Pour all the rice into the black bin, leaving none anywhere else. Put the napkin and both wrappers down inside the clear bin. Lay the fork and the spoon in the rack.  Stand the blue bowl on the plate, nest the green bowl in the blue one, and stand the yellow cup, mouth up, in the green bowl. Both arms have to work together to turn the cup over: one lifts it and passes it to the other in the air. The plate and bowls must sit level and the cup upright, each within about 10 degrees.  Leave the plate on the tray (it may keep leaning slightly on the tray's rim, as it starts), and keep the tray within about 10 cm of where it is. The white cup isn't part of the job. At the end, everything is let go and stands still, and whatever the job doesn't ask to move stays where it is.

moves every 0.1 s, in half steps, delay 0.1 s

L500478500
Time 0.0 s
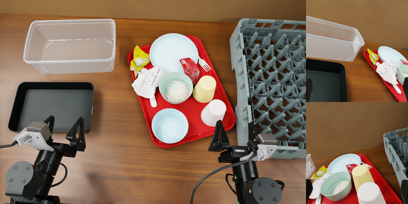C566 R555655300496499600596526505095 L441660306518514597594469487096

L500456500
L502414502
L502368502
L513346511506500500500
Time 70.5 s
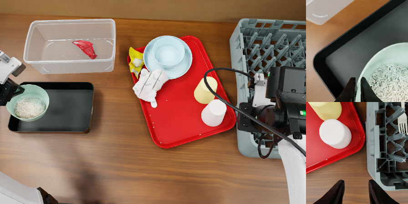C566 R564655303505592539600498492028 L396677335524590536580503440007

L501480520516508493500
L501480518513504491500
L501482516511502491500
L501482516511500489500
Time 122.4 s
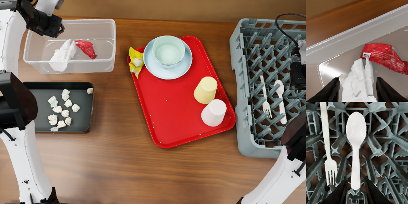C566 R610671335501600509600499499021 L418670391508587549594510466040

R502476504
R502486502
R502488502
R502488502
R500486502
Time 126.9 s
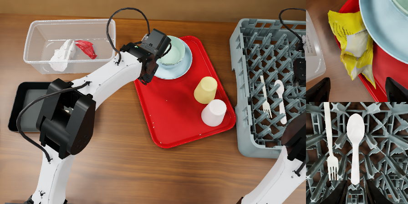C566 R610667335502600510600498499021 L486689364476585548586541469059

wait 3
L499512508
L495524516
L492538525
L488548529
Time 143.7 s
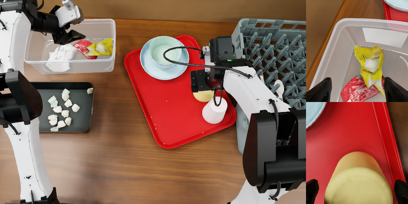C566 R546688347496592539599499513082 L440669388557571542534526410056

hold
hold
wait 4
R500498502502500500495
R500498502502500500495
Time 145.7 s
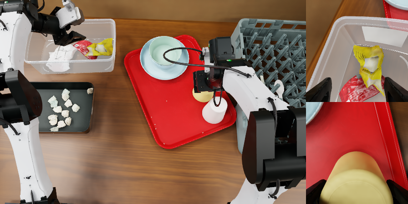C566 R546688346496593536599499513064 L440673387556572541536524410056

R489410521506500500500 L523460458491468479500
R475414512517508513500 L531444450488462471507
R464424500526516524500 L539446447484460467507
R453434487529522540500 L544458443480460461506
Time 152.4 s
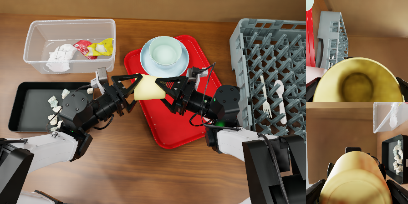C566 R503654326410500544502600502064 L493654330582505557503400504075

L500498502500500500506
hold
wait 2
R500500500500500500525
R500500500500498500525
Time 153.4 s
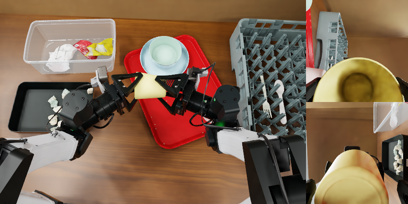C566 R503654326410500544502600502088 L493653331582504557503400504075

R520500493 L500504496
R539500485 L500504498
R564500472 L498504498
R582492465 L498504498
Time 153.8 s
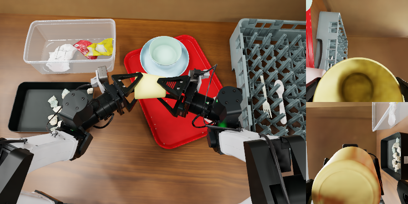C566 R507656324410502544502600500088 L493653331582504557503400504075

R568484466 L500504498
R548484469 L500504498
R525488478 L500504498
R513488485 L498504498
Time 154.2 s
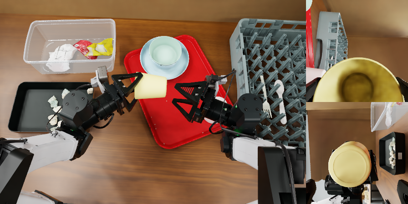C566 R516655320410501543501600501088 L493653331582504557503400504075

R507488492 L500504498
R508488496 L500504498
R508490497 L500504498
R508488497 L498504498
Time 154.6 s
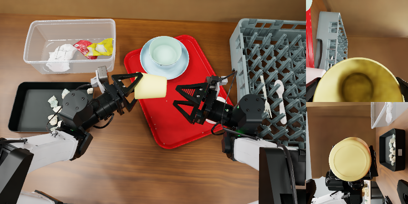C566 R516655319409501542501600501088 L493653331582504557503400504075

R506490500 L500504498
R504496500 L500504498
L500504498
hold
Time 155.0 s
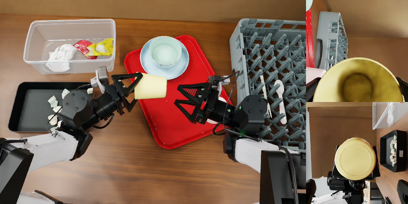C566 R517654319410500543501600503088 L493653331582504557503400504075

hold
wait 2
R508500497500506498500 L503502508502498506500
R514500497502512494500 L505502514505496512500
R526500494503522488500 L510500531511494521500
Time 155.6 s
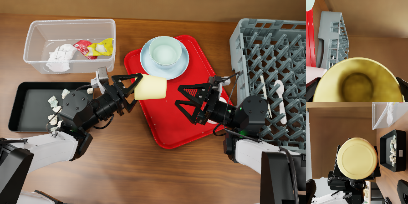C566 R518654318410501544501600500088 L493656331582508557505400507075

R536498496511530479500 L517488547520492529500
R546498497516536471500 L526474560528492536500
R552498501520538463500 L528472564533492540500
R556500500519536457500 L526472566535494544500
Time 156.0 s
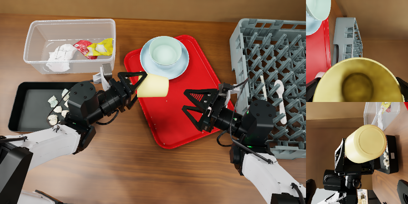C566 R524654315418512556511599495088 L495659337578521559523403504075

R556500502521534451500 L526474568533494546500
R558498504519530445500 L526474568533496548500
R559488508518528439500 L526472568533498550500
R563476512520522435500 L526472568533500550500
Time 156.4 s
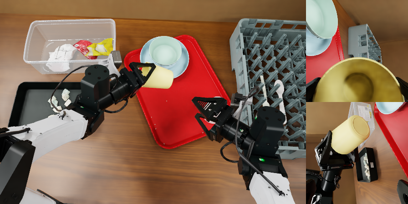C566 R531658310432531567531594488088 L499661346570535562547412497075

R565472514520518431500 L526472568533504552500
R567476512514514429500 L526472568531506552500
R567478508507510427500 L526474568531508552500
R567478508503504426500 L526472568531510552500
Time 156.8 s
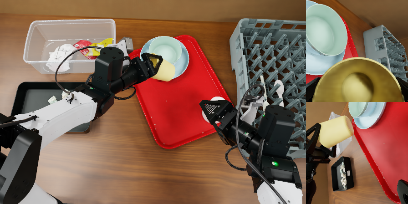C566 R540658308449550570556581483088 L502662355561548563568428489075

R568478506499500424500 L528474566529512554500
R568480506495494424500 L528474564527514554500
R570486504489490425500 L528474564527516554500
R568488502485484425500 L526474564526518554500
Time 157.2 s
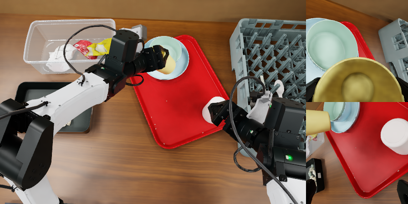C566 R548657306469570564579557478088 L505664363551560562584450479075

R568488500481482425500 L526478564526520556500
R566486498479476427500 L526478564524524557500
R564486498475472429500 L528480562524526557500
R558486500476470437500 L526480560522528555500
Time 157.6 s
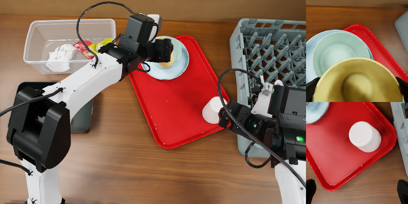C566 R557657303488586550594525479088 L508666372538571559592478467075

R550486501478470445500 L526482558520528555500
R536486504485476461500 L528490558519526547500
R524486506490482471500 L528498560518522537500
R514486507495488482500 L519516543516516525500
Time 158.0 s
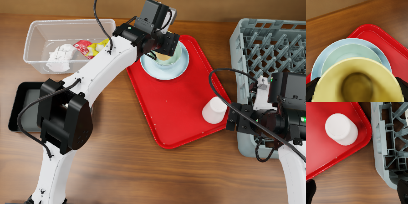C566 R563656302501592540599504488088 L512669380528577557589501455075

R506488508497490488500 L512530527513508513500
R503488508499492492500 L507534516510504507500
R501488508499494492500 L503546508504502506500
R501488508500494494500 L500554500500502506500
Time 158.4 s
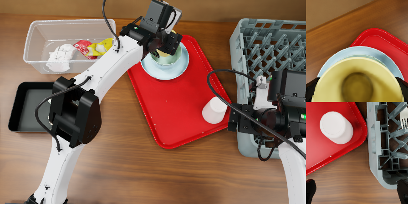C566 R564656302503592539599501490088 L513674384527575560587507452075

R501490508500496496500 L500552502
R500494504 L498538502
L498522502
L500512502
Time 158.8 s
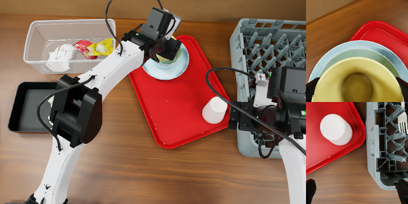C566 R564655303504592539600499492088 L513680383526576560587508451075

L500506502
L500506502
L498506502
L498506502
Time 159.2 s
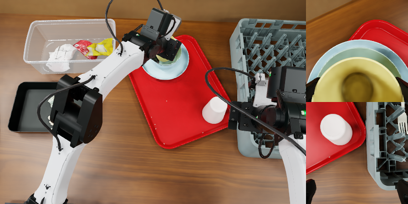C566 R564655303504592539600499492088 L513680383527575560587508451075

L500506502
L500506500
L500504500
hold
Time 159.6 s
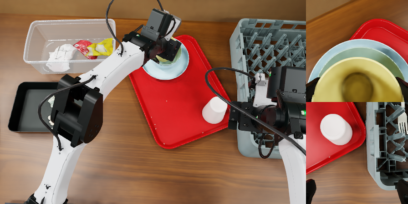C566 R564655303504592539600499492088 L513681384526576560587509451075

hold
hold
L502498500500500500521
L502498500500500500521
L502498500500500500512
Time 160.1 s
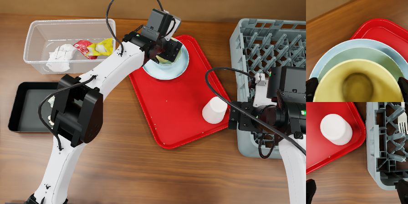C566 R564655303504592539600499492088 L513681384525576560587509451095

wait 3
L495484488
L490468475
L481450457
L477412449
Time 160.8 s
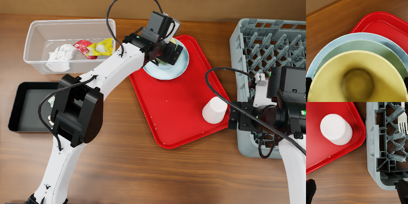C566 R564655303504592539600499492088 L511685380523579557587510451095

L479376449510500493500
L477364447511500491500
L479390453510500493500
L481422459506500496500
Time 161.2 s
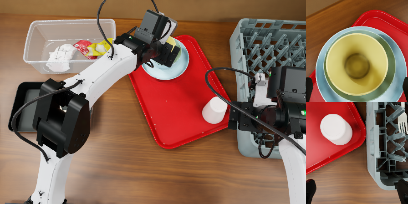C566 R564655303504592539600499492088 L508670373525576560587510451095

L488452473
L493468480
L495470486
L495468486
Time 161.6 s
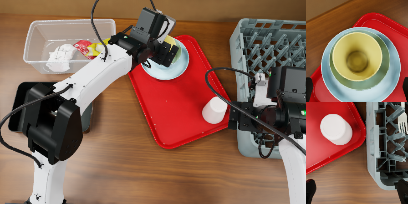C566 R564655303504592539600499492088 L507668371525576559586510451095

L495468486
L497468492
L498474496
L500488498
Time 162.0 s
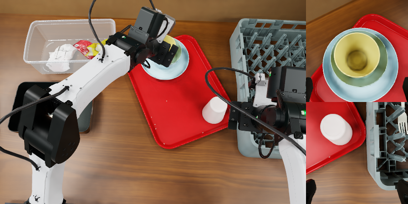C566 R564655303504592539600499492088 L506664370526575561586510451095

hold
L500506498
L500506500
L500506500
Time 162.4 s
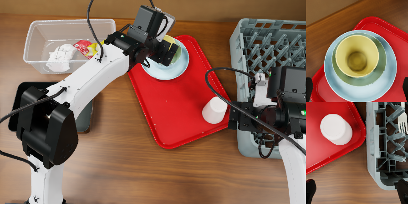C566 R564655303504592539600499492088 L506664370526575561587510451095

L500504500
hold
L500504500
hold
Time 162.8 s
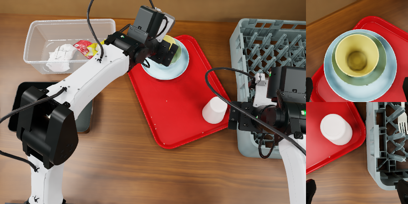C566 R564655303504592539600499492088 L506664370526575560587509451095

hold
hold
hold
hold
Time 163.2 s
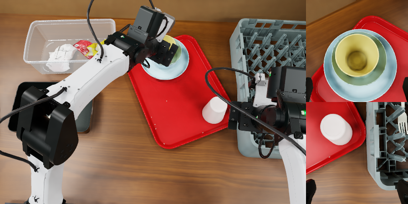C566 R564655303504592539600499492088 L506664370526575560587509451095

hold
hold
hold
hold
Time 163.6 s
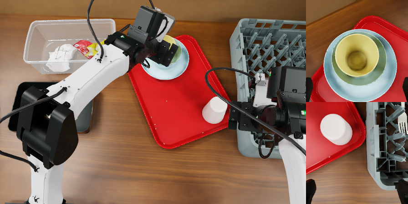C566 R564655303504592539600499492088 L506664370526575560587509451095

done
